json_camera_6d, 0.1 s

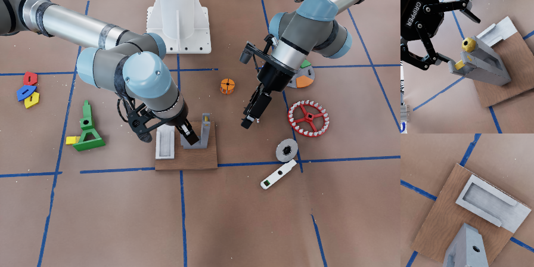R -44 -19 736, 18 29 94, -53 -77 34, 87. L 120 -34 692, -45 77 46, 22 -40 89, 88. Camera 804, 4 -43 -90
{"right": {"position": [-0.044, -0.019, 0.736], "rotation": [-0.827, 0.561, -0.018, -0.533, -0.774, 0.344], "gripper": 0.087}, "left": {"position": [0.120, -0.034, 0.692], "rotation": [-0.867, -0.498, -0.008, 0.221, -0.400, 0.889], "gripper": 0.088}}

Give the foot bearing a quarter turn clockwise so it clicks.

{"right": {"position": [-0.044, -0.019, 0.733], "rotation": [-0.826, 0.563, -0.018, -0.534, -0.772, 0.345], "gripper": 0.087}, "left": {"position": [0.120, -0.034, 0.692], "rotation": [-0.867, -0.498, -0.008, 0.222, -0.401, 0.889], "gripper": 0.087}}
